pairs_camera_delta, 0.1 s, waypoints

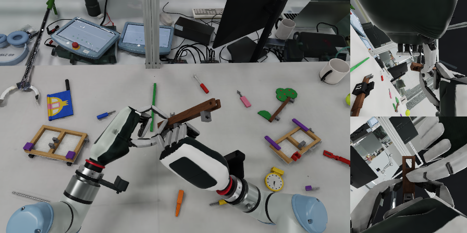R -12 15 617, -24 -85 48, -78 -12 -62, 22, tips 25 110 203, 29 145 204, 11 102 144, -14 105 142, -31 108 141. L -24 23 622, 98 -7 17, -11 -95 28, 28, tips -29 99 210, -32 141 212, -15 98 148, 10 103 143, 26 109 140. Camera 804, 4 -52 -85

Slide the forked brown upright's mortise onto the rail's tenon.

R: position x=-1 y=+0 z=-1 rotation rx=+0.0 ry=+0.0 rz=-0.2 grip=-22 thumb thumb_x=+0 thumb_y=-1 thumb_z=+0 index index_x=+0 index_y=+0 index_z=+0 | L: position x=-6 y=+0 z=+0 rotation rx=-0.2 ry=+0.0 rz=+0.3 grip=+8 thumb thumb_x=+0 thumb_y=+0 thumb_z=+0 index index_x=+0 index_y=+0 index_z=+0 ring ring_x=+0 ring_y=+0 ring_z=+0
